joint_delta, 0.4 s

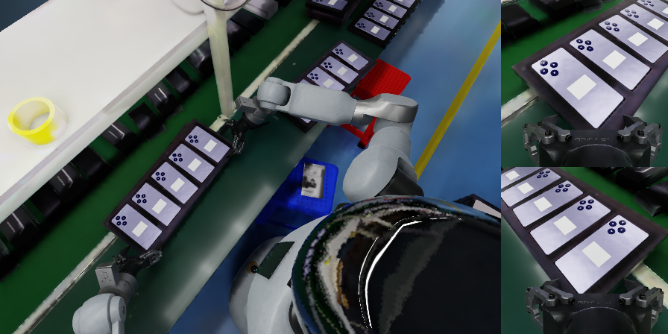R joints -53 29 3 97 29 -35 -46, 469 -253 59, 34 55 -76, 80 -60 -7, 102. L joints 63 -26 -2 -113 -50 42 13, 441 175 58, 43 -49 -76, -70 -71 6, 102. Camera 100 51 971, 24 -31 -92, -79 -61 0

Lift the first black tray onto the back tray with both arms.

R563531449442491543464500 L424488588526470466486500
